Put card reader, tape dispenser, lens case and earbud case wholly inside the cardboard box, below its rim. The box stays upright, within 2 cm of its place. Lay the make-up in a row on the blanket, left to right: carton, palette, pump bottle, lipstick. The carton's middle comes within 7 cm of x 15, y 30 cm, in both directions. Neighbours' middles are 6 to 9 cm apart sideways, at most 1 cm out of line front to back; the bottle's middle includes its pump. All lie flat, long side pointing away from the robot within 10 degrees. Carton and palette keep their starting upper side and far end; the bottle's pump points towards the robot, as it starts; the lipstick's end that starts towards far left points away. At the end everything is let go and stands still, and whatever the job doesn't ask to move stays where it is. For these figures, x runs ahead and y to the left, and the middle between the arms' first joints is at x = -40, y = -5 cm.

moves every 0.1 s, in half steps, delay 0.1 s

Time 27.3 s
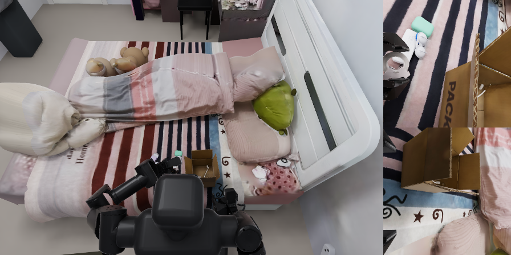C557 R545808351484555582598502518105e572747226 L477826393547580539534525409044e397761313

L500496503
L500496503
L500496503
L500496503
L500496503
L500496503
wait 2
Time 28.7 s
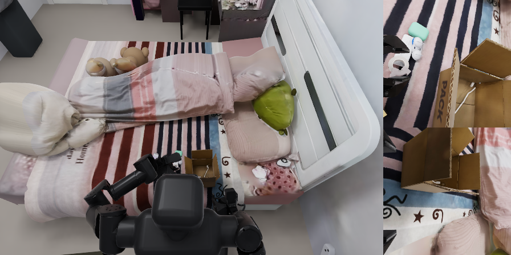C557 R545808351484555582598502518105e572747226 L478816392548582532530519407036e396757318

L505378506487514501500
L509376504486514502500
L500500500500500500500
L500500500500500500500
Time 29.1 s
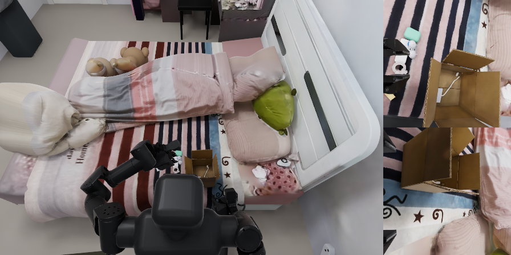C557 R545808351484555582598502518105e572747226 L479795394550584521523511403032e395748328

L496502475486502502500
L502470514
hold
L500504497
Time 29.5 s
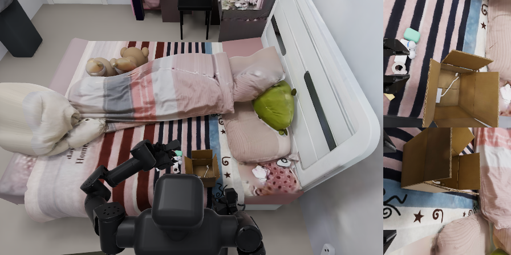C557 R545808351484555582598502518105e572747226 L478794392550585519522508403032e394748328

L500504497
L493524493504496501500
L487542488509492501500
L481558479512490501535
L479560478514488500535
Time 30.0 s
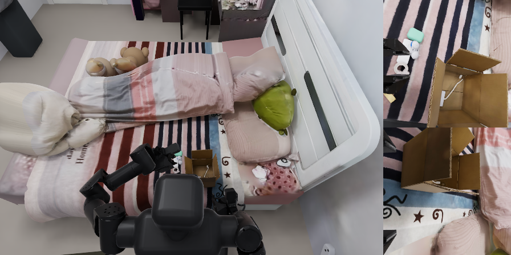C557 R545808351484555582598502518105e572747226 L476800391548584525526513404036e393751323

L485544480507492500525
L488544479507494500508
L484546488513490499500
L482554477507492500500
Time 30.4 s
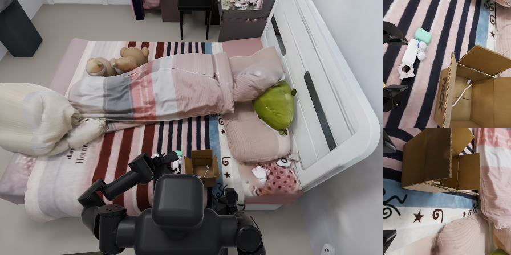C557 R545808351484555582598502518105e572747226 L473810388546582535532521408066e391756314

L489530485504496501500
L493524495504496501500
L497524500506496499500
L498528499
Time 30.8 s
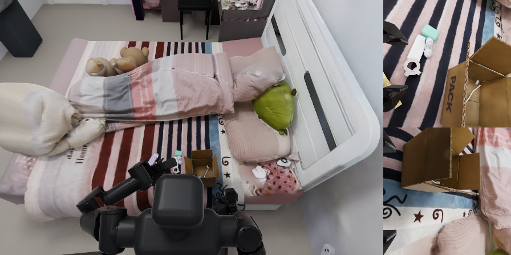C557 R545808351484555582598502518105e572747226 L471817386545580540536525410066e390758308

L497524500502496501500
L497520500
L500518497501498498500
L498518499
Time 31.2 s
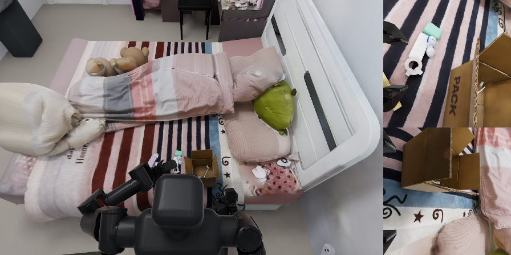C557 R545808351484555582598502518105e572747226 L471821386544579542538526411066e391760306

L498518499502498501500
L497514500
L501510498
L498506499
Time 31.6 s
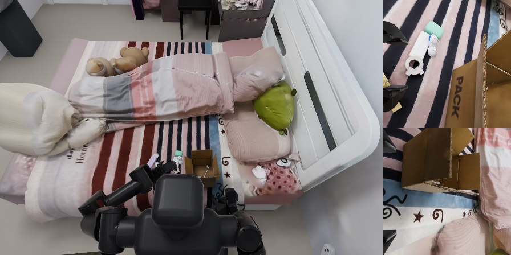C557 R545808351484555582598502518105e572747226 L471824385543579543538527412066e391761305

hold
hold
L511520513498500499500
L523542524497500498500
L524546525
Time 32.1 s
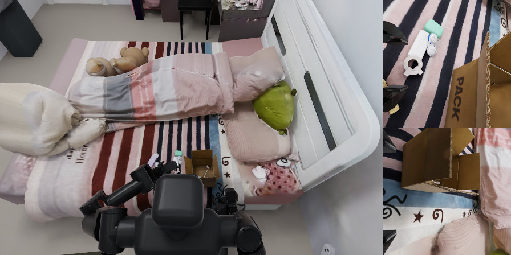C557 R545808351484555582598502518105e572747226 L473827387544579543539526412066e393762306

L518542520497500500500
L514532515
L511526513
L507518510
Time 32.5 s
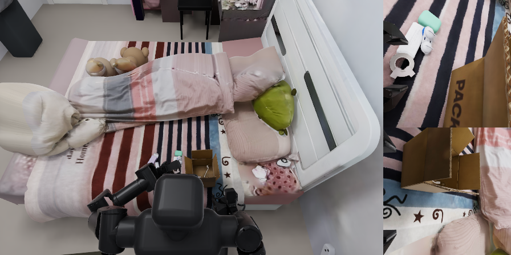C557 R545808351484555582598502518105e572747226 L477834391544579542539525411066e399764309

L507514507
L505510506
L504506505
L500502503500500500465
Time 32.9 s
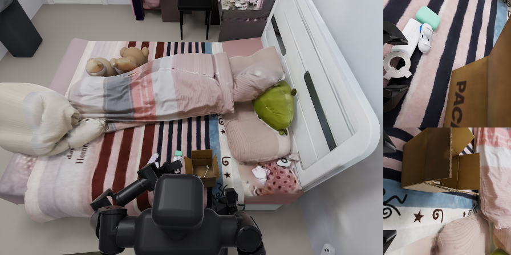C557 R545808351484555582598502518105e572747226 L478837392544579541539525411066e401765310

L500500503500500500465
L500502500500500500474
L500504497498500499488
L500504497498500499488
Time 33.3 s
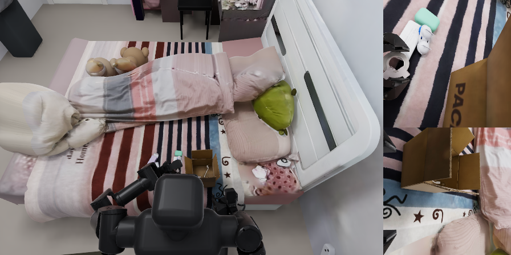C557 R545808351484555582598502518105e572747226 L478837393545579542539525411044e401765310

L498504496500500500488
L500486497
L500468497
L502438501
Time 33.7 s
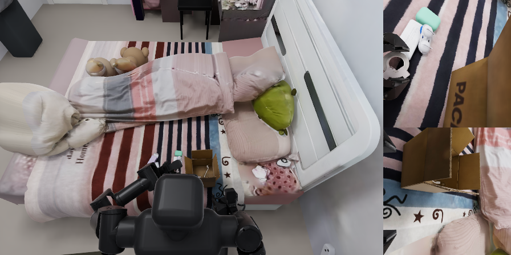C557 R545808351484555582598502518105e572747226 L478836392544580541539524411044e401765310

L503416510
L503440512
L506472509
L500494503
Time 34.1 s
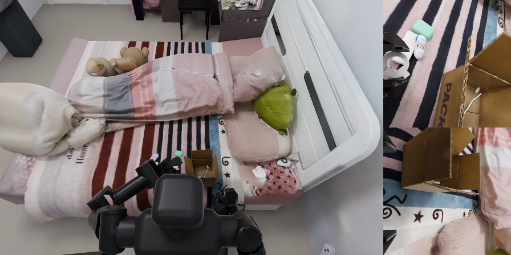C557 R545808351484555582598502518105e572747226 L478825392544579541539525411044e398763311

L500494503
L500494503
L502494504
L502494504
L500496503
L500496503
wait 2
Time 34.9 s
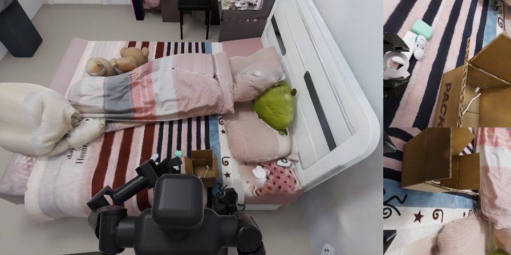C557 R545808351484555582598502518105e572747226 L478825392545579542539525411044e398762312

hold
L500466500494504501490
L500434500490508500490
L503400507488512499490
L500386503484514501490
L505376506484514501490
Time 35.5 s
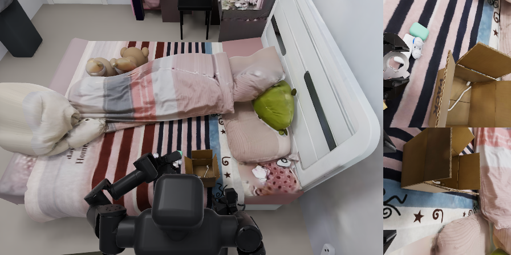C557 R545808351484555582598502518105e572747226 L478811391547583530532516407044e396757319

L511378505484516501490
L532390496484518501490
L554398490484518501490
L568438484484516501490
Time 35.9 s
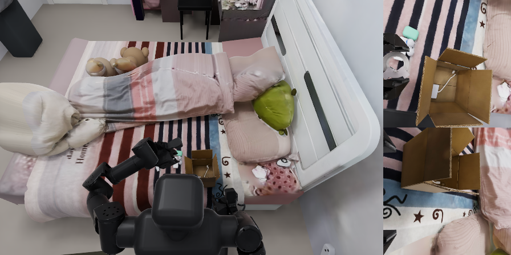C557 R545808351484555582598502518105e572747226 L483787390549586514521503402044e398745333

L565472488488512503490
L564492479487510505490
L543494489490506503490
L541510487490508503490
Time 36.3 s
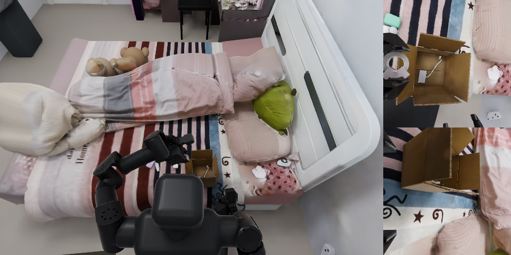C557 R545808351484555582598502518105e572747226 L496780387549587502512495401044e410739343

L552526483487510505490
L566530476487512505490
L538522488492506504490
L528536488491508506490
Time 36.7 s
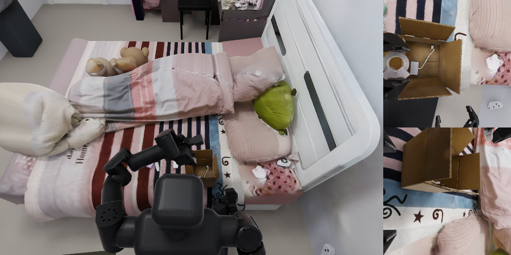C557 R545808351484555582598502518105e572747226 L507783384547588492506488401044e419738347

L531554488488510506490e533490512
L537566482487510508490e543492511
L519546491491506506490
L511550491491506506490
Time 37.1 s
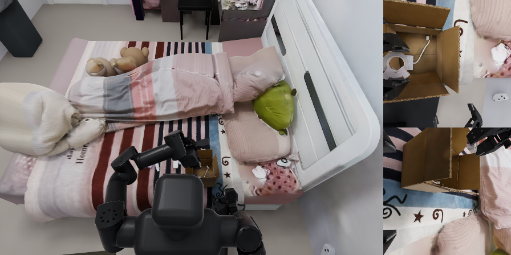C557 R545808351484555582598502518105e572747226 L514793381543588482499480402044e426737348

L511564491491508506490
L512576487490510507490
L505556489493506507490
L503556492494502505490
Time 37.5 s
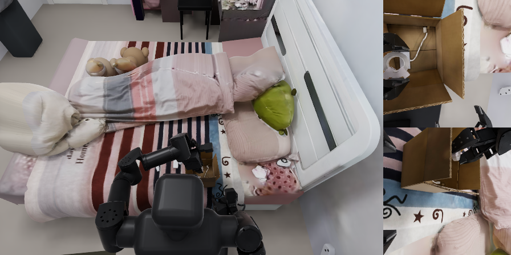C557 R545808351484555582598502518105e572747226 L517804379539588474494475403044e432738348

L507564490495502504490
L505570486495504504490
L503550490
L502540494
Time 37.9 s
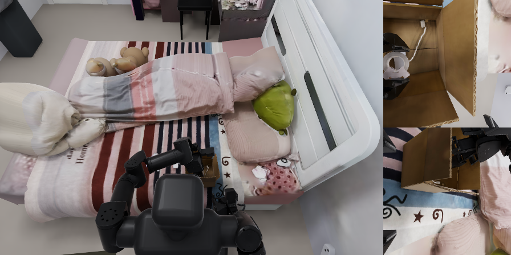C557 R545808351484555582598502518105e572747226 L518815377537588471492472404043e437741346

L503536495
L503534492
L499528494
L501522496
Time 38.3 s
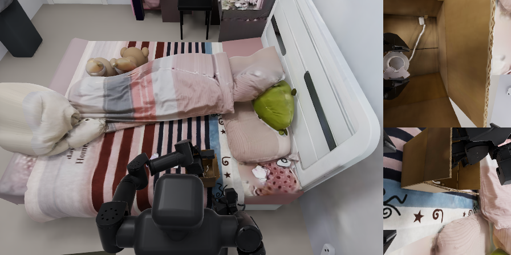C557 R545808351484555582598502518105e572747226 L519821377537588471492472404043e440744345

L501520496
L501520496
L501520496
L501520496
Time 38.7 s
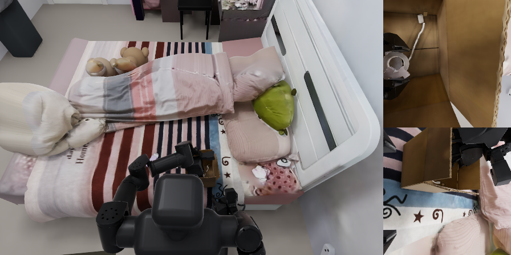C557 R545808351484555582598502518105e572747226 L520824376537588471492472404043e441745344

L501516496
L498512496499500502514
L498506499499500502512
L498504499499500502509
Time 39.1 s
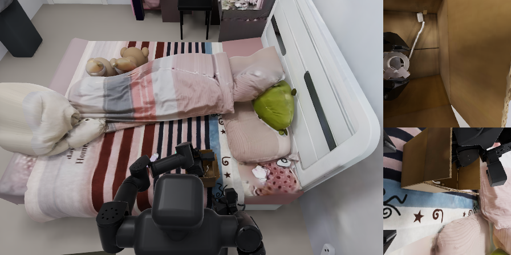C557 R545808351484555582598502518105e572747226 L520826376537588471493471405049e442745344

L498504499
L498504499
hold
hold
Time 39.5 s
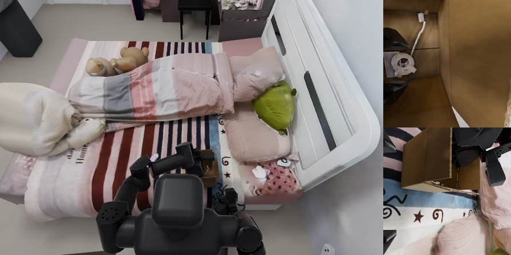C557 R545808351484555582598502518105e572747226 L520826376537588470493471405054e442745344

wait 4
L495470504
L491442509
L488408516504504498500
L487390515508510499500
L484390518514522500500
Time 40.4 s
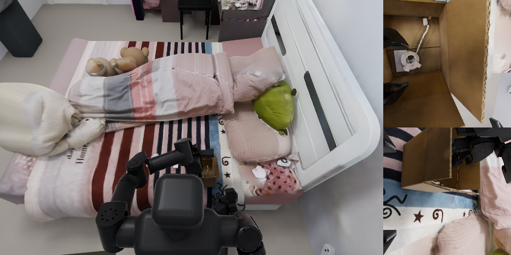C557 R545808351484555582598502518105e572747226 L517814377535589470491472405054e437740347

L483396520520530500500
L475416529523534502524
L468428534523534502524
L461444541522534504517
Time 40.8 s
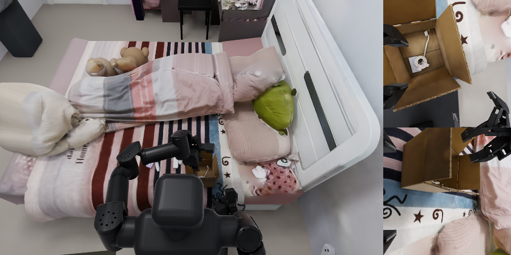C557 R545808351484555582598502518105e572747226 L513795382529592475471484406067e430728352

L455454546522532504505
L449466550524532505500
L449474550523532506500
L469488529512518504500
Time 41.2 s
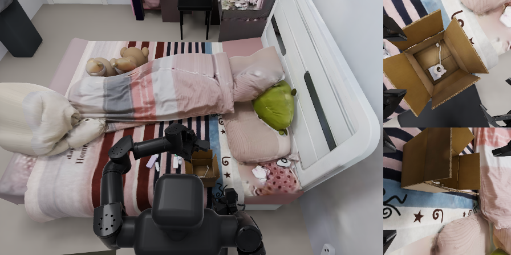C557 R545808351484555582598502518105e572747226 L504786392522596485449498414078e423720354

L468494534512516504500
L455496546518526506500
L464496536514516505500
L466500534514516505500
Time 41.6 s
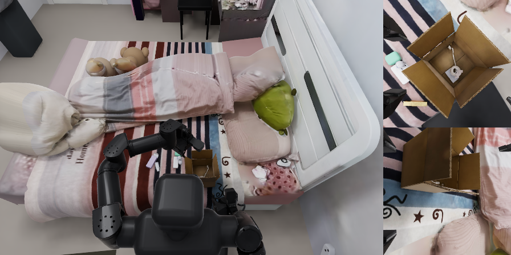C557 R545808351484555582598502518105e572747226 L496784399517598492436505423078e419716354

L459502544518528506500
L464502536514516505500
L467510536513516507500
L461516544517528507500
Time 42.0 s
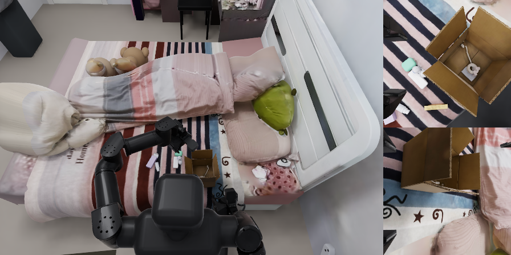C557 R545808351484555582598502518105e572747226 L490785406513599500425510435078e416714354

L466512534511516505500
L468522531513516507500
L469534537520528507500
L473528525511516505500e495514497
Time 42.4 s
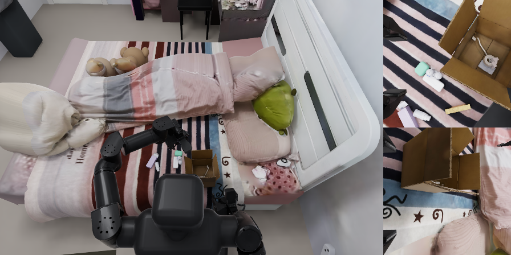C557 R545808351484555582598502518105e572747226 L484789413509599510414513450078e415714354

L477536518511516505500e500518497
L485552521517526504500
L485542511508518506500
L491546506508518506500
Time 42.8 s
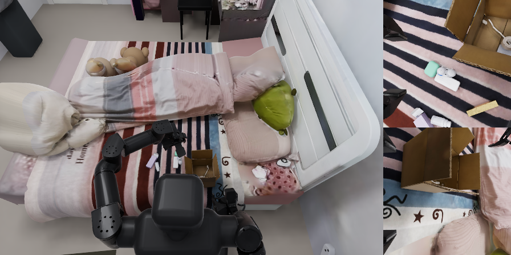C557 R545808351484555582598502518105e572747226 L479797418507598518407513465078e415717353

L497558510515526506500
L493552500510518507500
L497552498508518506500
L502558504511524505500
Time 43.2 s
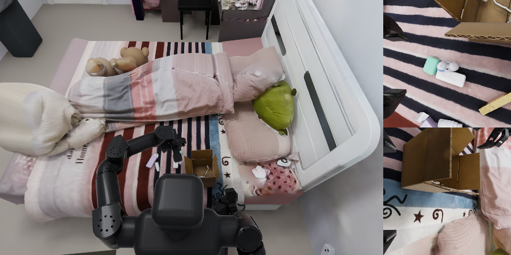C557 R545808351484555582598502518105e572747226 L478807419506596526403511480078e417719353

L500560497508522506500
L496550499507514505500
L497540500505510503500e509528494
L498536499503508502500e507528493
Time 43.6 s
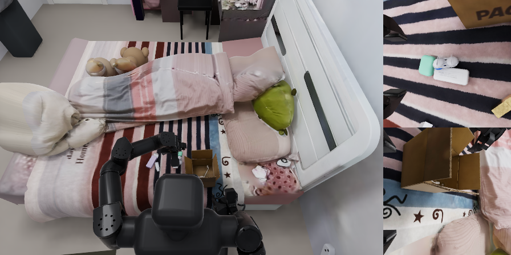C557 R545808351484555582598502518105e572747226 L478817420506595531400508495078e420723353

L504528501503504500500
L504520501503504500500
L503518500
L500518500503504500500
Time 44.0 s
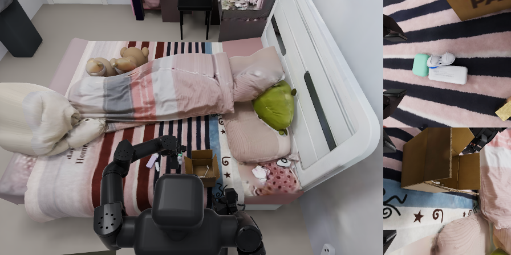C557 R545808351484555582598502518105e572747226 L478823420506594533400507499078e422727352

L502516501
L500516500502504501500
L500514500
L500510497
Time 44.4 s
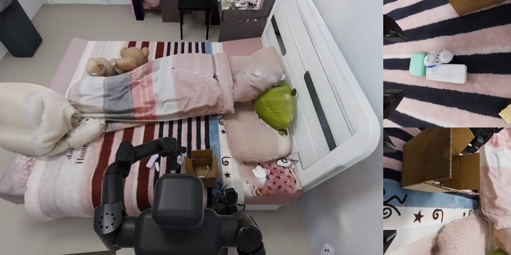C557 R545808351484555582598502518105e572747226 L478826420507594534400507502078e423728352

L500504500
L502502501
hold
hold
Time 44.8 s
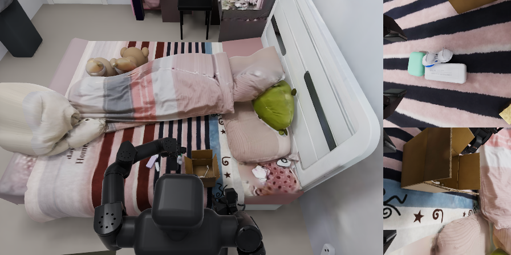C557 R545808351484555582598502518105e572747226 L478827420507594534400507502078e424729352

hold
L503520507500492500500
L505542513499482502500
L505546513499484502500
L500540514500490503500
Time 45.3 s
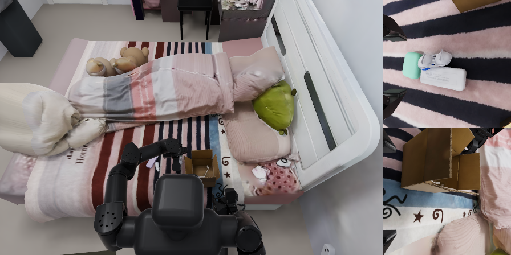C557 R545808351484555582598502518105e572747226 L480832422504594534400506495078e429732351

L495530514
L497524508
L494516508
L495514507
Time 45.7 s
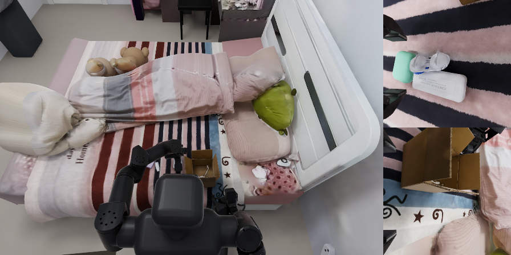C557 R545808351484555582598502518105e572747226 L480837424502594534400505492078e438736349

L497510505
L498508503
L498504503500500500462
L499502502500500500462
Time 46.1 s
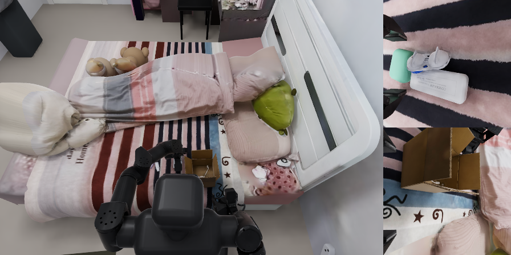C557 R545808351484555582598502518105e572747226 L480839425502594534400505492073e441737348

L497500500500500500471
L500500500500500500485
L500500500500500500485
L500500500500500500485
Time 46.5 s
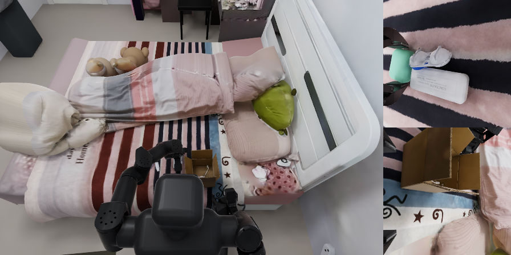C557 R545808351484555582598502518105e572747226 L480839425502594534400505492055e441737349

L500482500
L500464500
L505436503e439478513
L509422501e437474512
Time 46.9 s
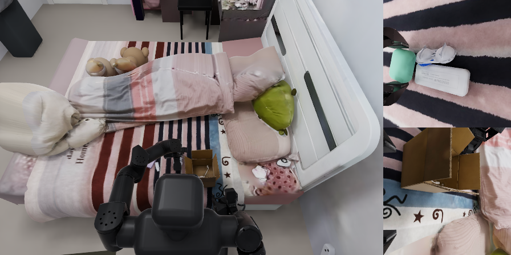C557 R545808351484555582598502518105e572747226 L478835424500594534400503492055e437735350

L515446503500500493490
L513478502
L506496499
hold
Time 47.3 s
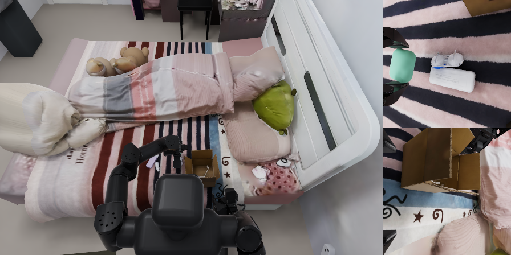C557 R545808351484555582598502518105e572747226 L479827424502594534400505493055e430732351

L503498502
L503498502
hold
hold
hold
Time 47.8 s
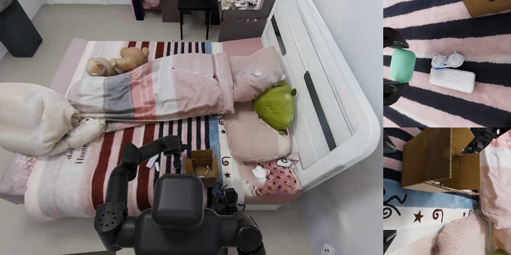C557 R545808351484555582598502518105e572747226 L479827425503594534400506492055e429732351

L503472485495494494490
L508444469488490486490
L519422467484482484490
L530416468483474486490
L535418468484472488490
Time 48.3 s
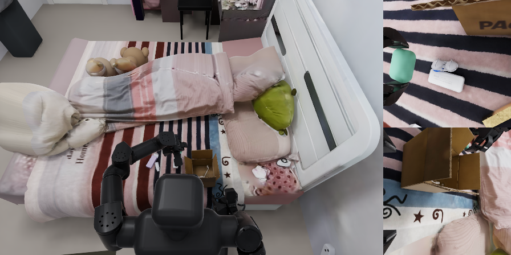C557 R545808351484555582598502518105e572747226 L481816419506596526403512479055e421729351

L529422474483470490490
L526426474481470492490
L525426476481470492490
L529430469481472492490
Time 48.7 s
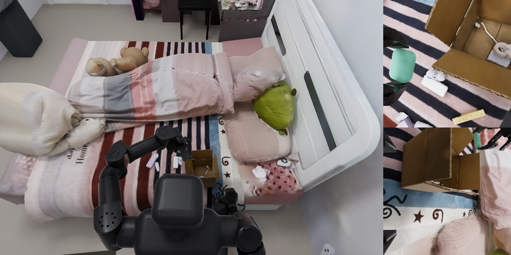C557 R545808351484555582598502518105e572747226 L486801413508599513411513456055e418727351

L533432464481472492490
L539438456481472492490e504508498
L544442453481470492490e508508499
L551450446480472490490
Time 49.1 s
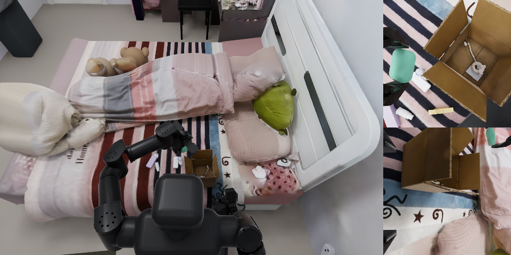C557 R545808351484555582598502518105e572747226 L492788405511599502425510435055e418727351

L550454444480472490490
L550464444480472490490
L550472444480474493490
L534482460486484495490e514484508
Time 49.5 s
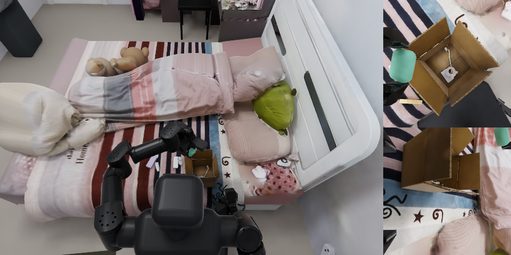C557 R545808351484555582598502518105e572747226 L502780395519598490442503419055e422728352

L534502460486484495490e515490506
L533518457484476498490
L531518461488486499490
L524534470487484498490
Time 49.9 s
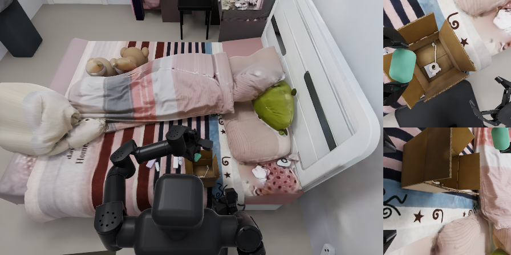C557 R545808351484555582598502518105e572747226 L509780386523596483454495411055e426728352

L523552475482476497490
L518546478486482500490e519520494
L513546485486482500490e517520493
L511558488484476501490
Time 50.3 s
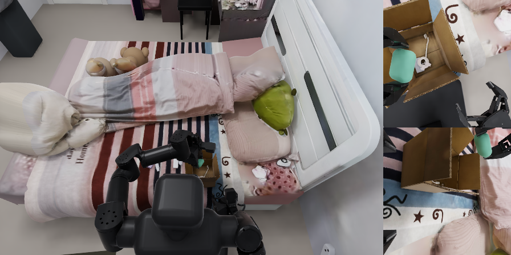C557 R545808351484555582598502518105e572747226 L513789382528593477466487407055e430734350

L508552486486480500490
L509552487487482498490
L511562491487480498490
L510566485486480500490
